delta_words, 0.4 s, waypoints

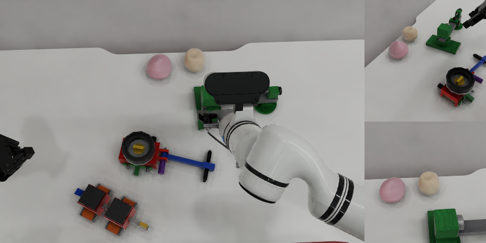R 79 669 356, -8 77 64, 100 3 9, 60. L -274 606 239, 57 74 35, 52 0 -85, 0. Camera 796, 0 90 45, 100 0 0

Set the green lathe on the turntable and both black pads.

R left 2 down 5 away 6 tipaway 0 open 1 L right 0
